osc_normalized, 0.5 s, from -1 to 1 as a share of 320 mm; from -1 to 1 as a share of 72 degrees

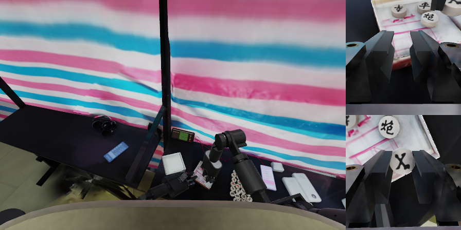R 456 -181 68, 1 0 -100, -91 -42 0, 20. L 472 -113 44, 50 -69 -53, -81 -59 0, 16. Base. Camera 116 0 883, 71 0 -70, 0 -100 0

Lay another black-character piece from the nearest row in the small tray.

[0.071, 0.076, -0.121, 0.000, 0.000, -0.005, 0.79, -0.001, 0.001, -0.002, 0.001, 0.002, 0.000, 0.59, 0.000, 0.000, 0.002]
